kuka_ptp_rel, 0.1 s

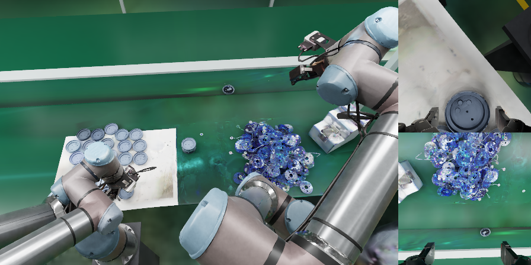R joints 45 -126 111 -93 -70 -40, 377 -357 410, 46 4 -88, -1 100 4, 88. L joints 46 -132 162 -120 -90 -96, 203 293 20, 0 0 -100, -79 61 0, 79. Camera -156 14 945, 56 -3 -83, -6 -100 0

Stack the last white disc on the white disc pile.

L: PTP_REL {A1 0.00, A2 -0.04, A3 -0.02, A4 0.05, A5 0.00, A6 0.00}
L: GRIP(73.7)
